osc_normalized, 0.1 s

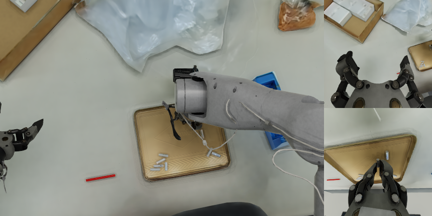R 431 -76 36, 0 1 -100, -13 -99 -1, 7. L 457 340 262, 78 -22 -59, -28 -96 -1, 121. Camera 192 43 1201, 24 -4 -97, -16 -99 0

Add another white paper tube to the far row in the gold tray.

[0.005, 0.012, -0.019, 0.010, 0.002, 0.080, 0.99, 0.000, 0.000, 0.000, 0.000, 0.000, 0.000, -1.00]
